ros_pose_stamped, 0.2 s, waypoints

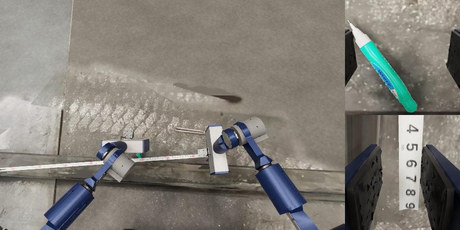R 470 -141 111, 1 0 -100, 100 8 1, 23. L 527 161 69, 29 -9 -95, 0 -100 9, 59. Camera 343 -1 910, 35 1 -94, 2 -100 0
right_pose: {position: {x: 0.4697, y: -0.1408, z: 0.1105}, orientation: {x: 0.677, y: 0.736, z: 0.004, w: 0.003}}
right_gripper: {position: 0.0234}
left_pose: {position: {x: 0.5270, y: 0.1611, z: 0.0686}, orientation: {x: 0.988, y: 0.007, z: 0.149, w: 0.047}}
left_gripper: {position: 0.0589}

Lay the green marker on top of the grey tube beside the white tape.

right_pose: {position: {x: 0.4688, y: -0.1410, z: 0.1102}, orientation: {x: 0.676, y: 0.737, z: 0.001, w: 0.005}}
right_gripper: {position: 0.0213}
left_pose: {position: {x: 0.5270, y: 0.1611, z: 0.0686}, orientation: {x: 0.988, y: 0.007, z: 0.149, w: 0.050}}
left_gripper: {position: 0.0596}
